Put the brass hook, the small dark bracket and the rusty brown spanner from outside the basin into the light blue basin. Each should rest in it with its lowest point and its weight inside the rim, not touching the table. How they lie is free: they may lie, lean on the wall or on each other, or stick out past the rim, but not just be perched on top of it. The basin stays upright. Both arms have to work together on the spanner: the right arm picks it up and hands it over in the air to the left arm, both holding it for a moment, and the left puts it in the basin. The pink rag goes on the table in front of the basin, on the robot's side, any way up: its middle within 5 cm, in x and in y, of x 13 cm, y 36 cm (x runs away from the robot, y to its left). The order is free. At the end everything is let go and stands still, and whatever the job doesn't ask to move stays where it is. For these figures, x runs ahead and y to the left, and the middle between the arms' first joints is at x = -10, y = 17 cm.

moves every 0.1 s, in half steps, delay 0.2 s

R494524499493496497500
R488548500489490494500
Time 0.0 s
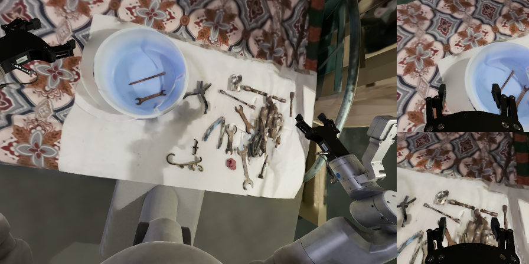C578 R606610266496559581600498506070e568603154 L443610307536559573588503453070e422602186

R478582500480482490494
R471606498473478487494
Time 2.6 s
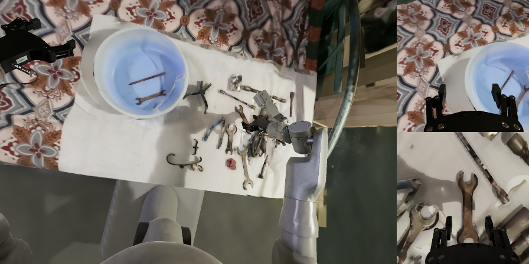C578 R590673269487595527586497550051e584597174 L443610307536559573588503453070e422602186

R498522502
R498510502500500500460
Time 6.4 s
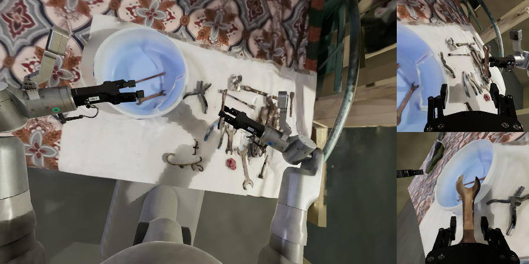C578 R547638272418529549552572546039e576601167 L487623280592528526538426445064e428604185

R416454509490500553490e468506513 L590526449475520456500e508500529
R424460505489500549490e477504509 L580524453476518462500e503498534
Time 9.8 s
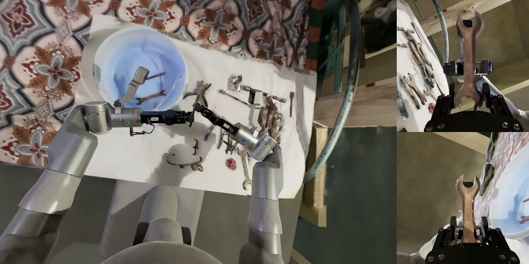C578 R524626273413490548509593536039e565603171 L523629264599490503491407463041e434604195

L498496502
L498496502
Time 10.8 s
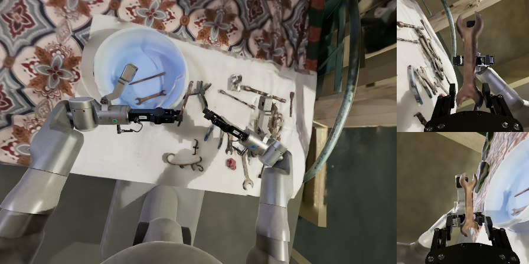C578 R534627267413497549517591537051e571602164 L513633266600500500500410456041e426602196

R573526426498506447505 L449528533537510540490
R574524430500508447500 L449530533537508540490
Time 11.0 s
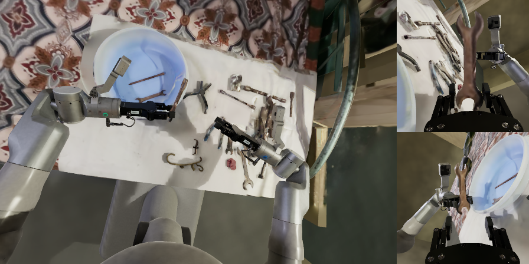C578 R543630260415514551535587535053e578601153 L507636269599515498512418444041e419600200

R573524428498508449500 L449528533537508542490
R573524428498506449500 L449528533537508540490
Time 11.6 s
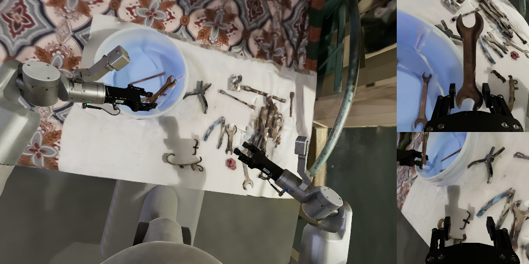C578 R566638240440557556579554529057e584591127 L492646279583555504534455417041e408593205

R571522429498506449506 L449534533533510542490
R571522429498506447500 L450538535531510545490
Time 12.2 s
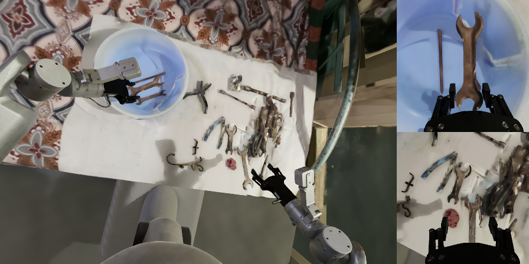C578 R589644221483579558598505521064e580578107 L476660289550585518533500406041e404587212

L480562524486504531490
L494548522495502515490
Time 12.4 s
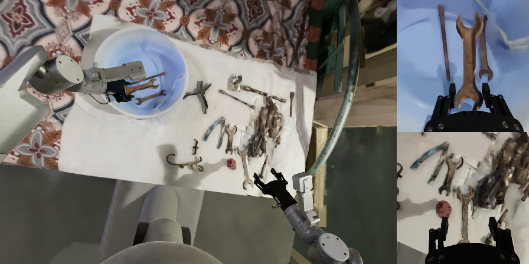C578 R591645218488581558598500520064e578576105 L472665291539591515530503405041e406586216

L495530507497500507514
L500510502498500502509
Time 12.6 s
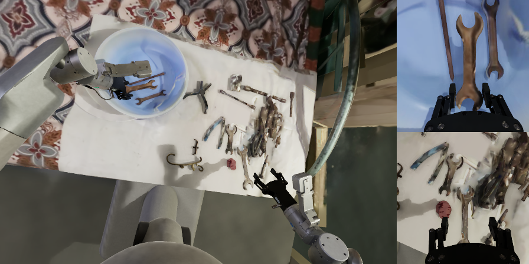C578 R591645218488581558598500520064e578576105 L469673293526596508528500404041e413586224

L498502500500500502511
L496502499
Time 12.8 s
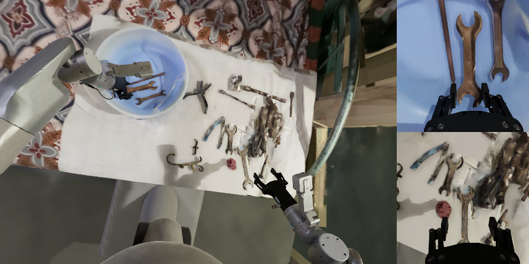C578 R591645218488581558598500520064e578576105 L469676294525597507528500404043e415586225

hold
L496502499
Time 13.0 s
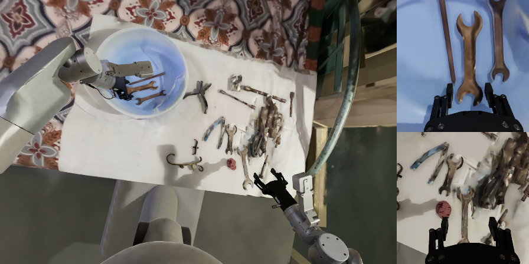C578 R591645218488581558598500520064e578576105 L469676294525597507528500404049e415586225

L496502501
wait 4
L507476493512508500500
L516452487524516499500
L524432477535522499500
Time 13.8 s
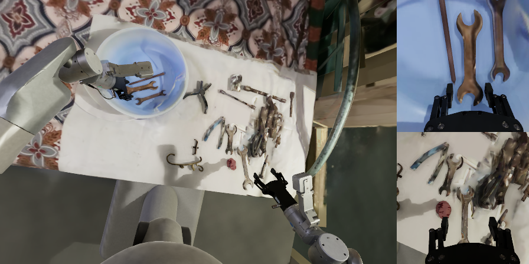C578 R591645218488581558598500520064e578576104 L469676294524597507528500404049e415586225

L527420474541526500500
L534422465541530500500
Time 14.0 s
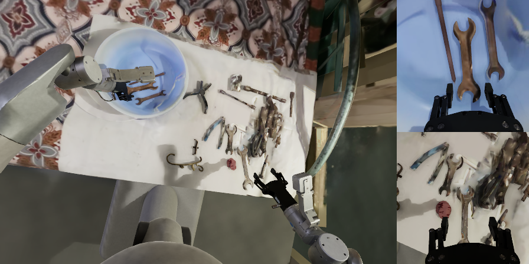C578 R591645218488581558598500520064e578576104 L471671293525596514522509403049e411585222

L537430462537532501500
L546442454533536503500
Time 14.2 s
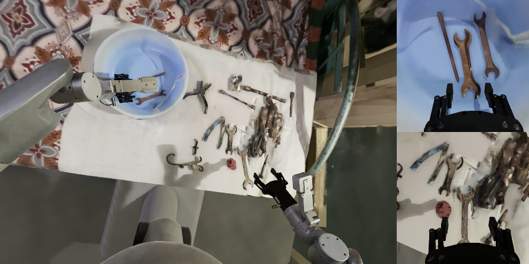C578 R591645218488581558598500520064e578576104 L474661291527592530511528405049e403584216

L550452453532540508500
L557464448527542511500
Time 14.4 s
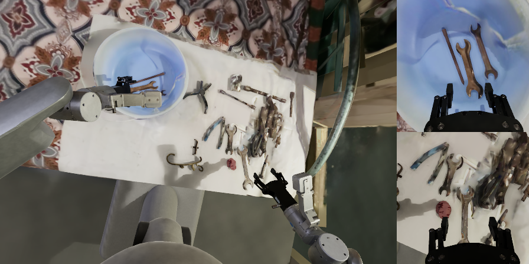C578 R591645218488581558598500520064e578576104 L478653288530587539500541409049e398582213

L558474445523542514500
L563482447521544514500
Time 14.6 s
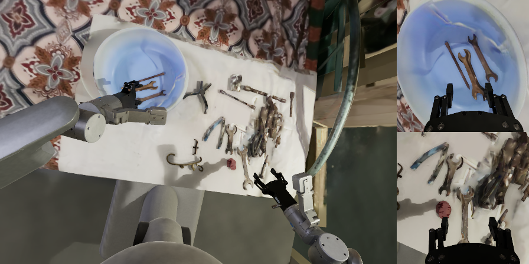C578 R591645218488581558598500520064e578576104 L482650285532584543489549413049e396580212

L564490444518546517500
L569494445516544519500
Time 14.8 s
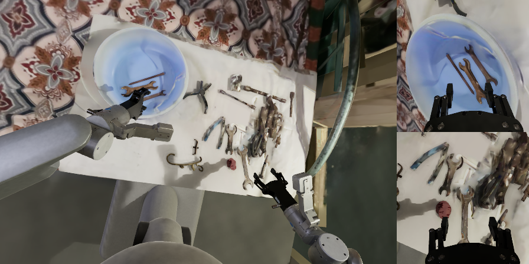C578 R591645218488581558598500520064e578576104 L489647278535582546470556423049e396579214

L573492445516544517500
L573494445516546517500
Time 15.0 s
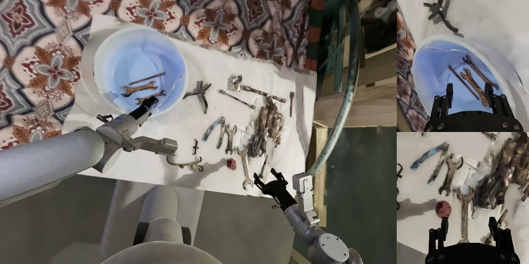C578 R591645218488581558598500520064e578576104 L494647272536581546454558433049e398579216

L571496445516546519500e540516525
L571494445516544517500e546518525
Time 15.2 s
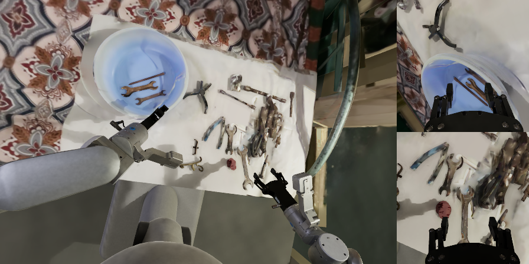C578 R591645218488581558598500520064e578576104 L499647268537581545443558441049e400580218

L572494443516544517500
L570500443514546520500
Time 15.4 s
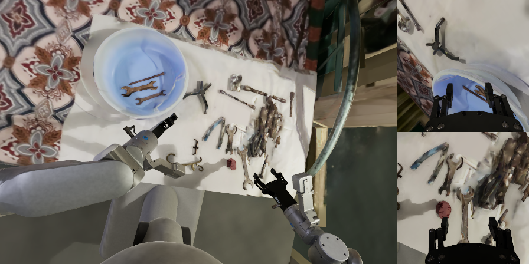C578 R591645218488581558598500520064e578576104 L506647263538582544430556456049e404581221

L571506445513546522500
L567522448509542525500
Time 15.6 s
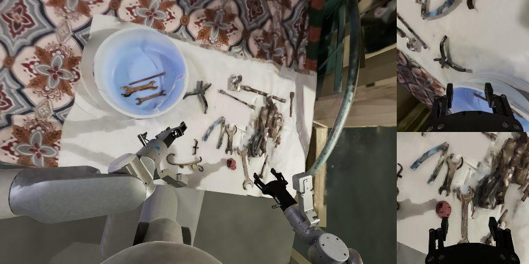C578 R591645218488581558598500520064e578576104 L512647257539582542421553470049e408582224

L569532447506542527500
L563554451498538531500
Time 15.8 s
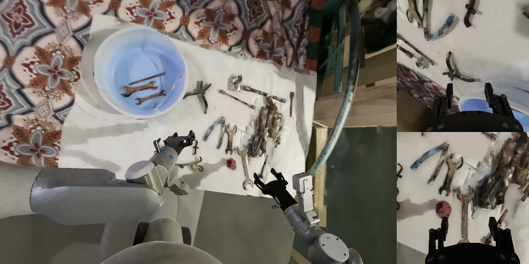C578 R591645218488581558598500520064e578576104 L520649250538584539411545490049e417584228

L558570456493532534500
L544568467492522530500
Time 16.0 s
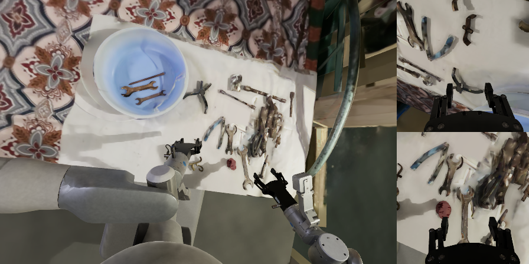C578 R591645218488581558598500520064e578576104 L526653244534588534406535504049e426585231

L534558479493514524500e586496511
L516532491495506513500e549492511
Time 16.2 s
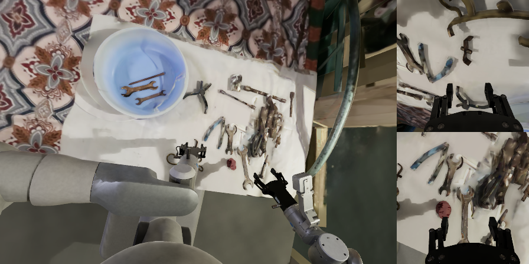C578 R591645218488581558598500520064e578576104 L531661240526592528404523512049e436587233

L509504502
hold
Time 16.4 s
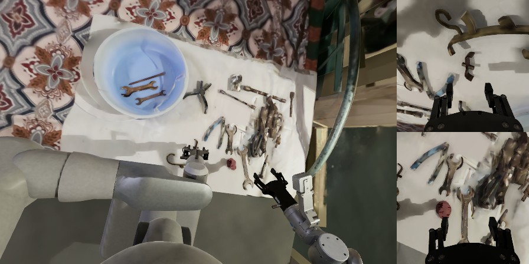C578 R591645218488581558598500520064e578576104 L534666238520595524403517515049e443587233

hold
hold
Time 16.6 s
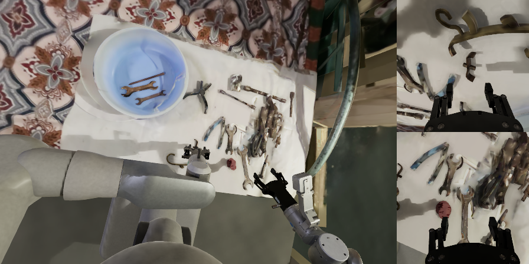C578 R591645218488581558598500520064e578576104 L534667238519595524403516516049e445586234

L504510499496504509493
L507522496491506516493
L512524500489506518488
L512524500490506520491e563480510
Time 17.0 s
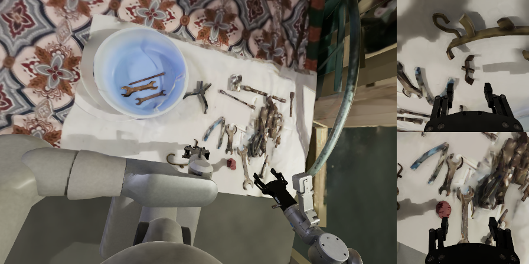C578 R591645218488581558598500520064e578576104 L534669238515597521402512517045e448586234

L509536502493504516495e554482505
L506546509498502509500
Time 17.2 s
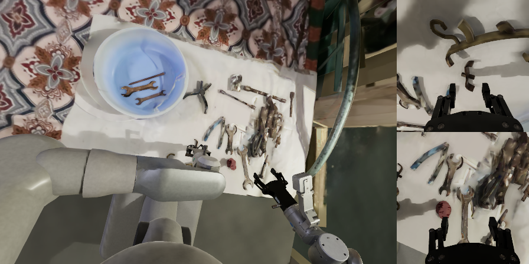C578 R591645218488581558598500520064e578576104 L535672237509598516402505519038e453585234

L498540502
L499526496
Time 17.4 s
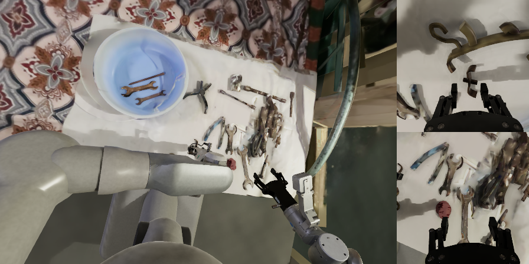C578 R591645218488581558598500520064e578576104 L536675238504599515402501520035e458584234

L501514496498500500485
L502508498500502500485e509492504
